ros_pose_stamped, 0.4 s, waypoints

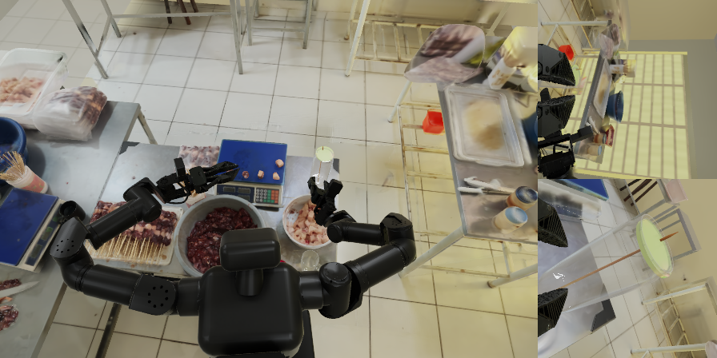R 558 -310 138, 89 -9 -44, -25 -91 -33, 49. L 457 45 429, 32 -94 -6, -95 -32 4, 13. Camera -180 -44 1427, 51 -2 -86, -6 -100 -1
right_pose: {position: {x: 0.5582, y: -0.3100, z: 0.1380}, orientation: {x: -0.825, y: 0.202, z: -0.522, w: 0.075}}
right_gripper: {position: 0.0491}
left_pose: {position: {x: 0.4571, y: 0.0449, z: 0.4292}, orientation: {x: 0.600, y: -0.413, z: 0.549, w: 0.409}}
left_gripper: {position: 0.0129}

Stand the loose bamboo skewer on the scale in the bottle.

right_pose: {position: {x: 0.5536, y: -0.2527, z: 0.1735}, orientation: {x: -0.814, y: 0.448, z: -0.363, w: 0.074}}
right_gripper: {position: 0.0142}
left_pose: {position: {x: 0.4573, y: 0.0450, z: 0.4292}, orientation: {x: 0.600, y: -0.413, z: 0.549, w: 0.410}}
left_gripper: {position: 0.0136}
